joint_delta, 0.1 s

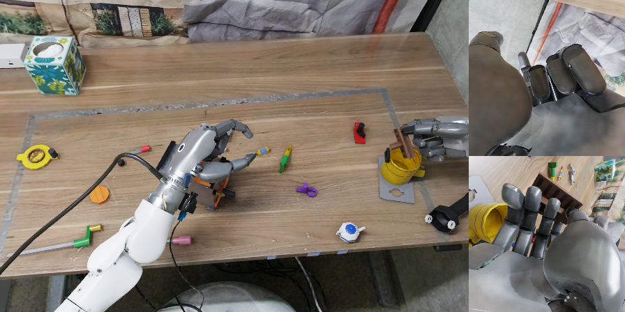R joints -48 -65 -3 -69 39 -24 58, 529 -424 175, 45 89 4, 52 -23 -82, 12, tips -75 152 231, -75 175 228, -92 134 186, -105 129 162, -107 127 139. L joints 58 26 33 -103 27 -17 17, 471 -72 224, 27 -86 -43, 93 12 36, 28, tips -71 142 219, -71 183 220, -36 153 135, -15 154 131, 1 157 123. Camera 23 -17 876, 55 -3 -84, -5 -100 0

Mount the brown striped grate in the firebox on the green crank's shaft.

R469527525476536513502488i500500500 L500500500500500500500501
